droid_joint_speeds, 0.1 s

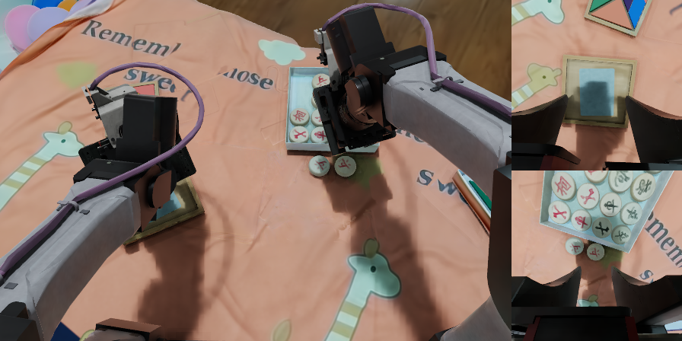R joints 19 99 65 -35 1 2, 335 -89 86, 36 10 -93, 29 -96 1, 46. L joints -7 74 34 -16 -30 -26, 282 241 87, 54 44 -72, 52 -85 -13, 87. Camera -3 3 718, 42 8 -91, 3 -100 -8

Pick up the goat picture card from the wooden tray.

[0.00, 0.00, 0.00, 0.00, 0.00, 0.00, 0.48, 0.00, 0.01, 0.01, -0.02, -0.01, 0.00, 0.00]
